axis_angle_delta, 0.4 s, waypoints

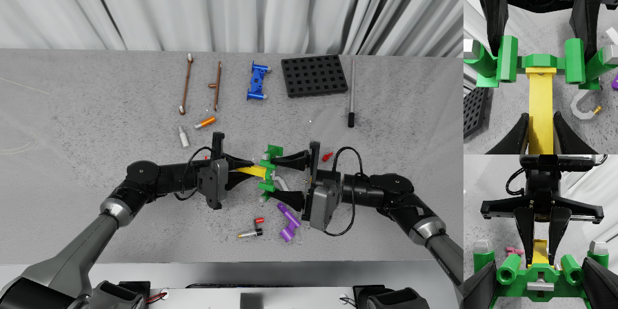R 246 -36 148, 19 96 -21, 72 0 69, 66. L 275 19 116, 22 -93 -31, -78 3 -63, 18. Camera 61 52 740, 37 0 -93, 2 -100 0

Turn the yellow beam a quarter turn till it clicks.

right position: -0.2 -0.2 0.0; rotation: -0.58 -0.81 0.14 1.1; gripper: 8.1
left position: -0.1 -0.1 0.0; rotation: -0.70 0.30 -0.65 0.3; gripper: 0.0
